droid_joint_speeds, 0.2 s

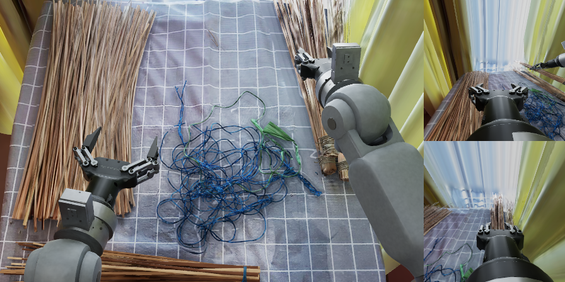R joints -34 77 -2 75 41 -40 27, 746 -129 108, 83 6 -56, 7 -100 -1, 51. L joints 86 -77 -35 -117 -13 28 7, 532 217 147, 94 -17 -31, -17 -98 3, 102. Camera 98 59 995, 44 1 -90, 3 -100 0

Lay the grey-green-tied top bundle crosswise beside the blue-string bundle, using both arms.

[-0.01, -0.16, -0.29, 0.24, -0.03, -0.06, -0.47, 0.90, 0.16, 0.69, -0.35, -0.21, -0.54, 0.34, 0.42, 0.00]
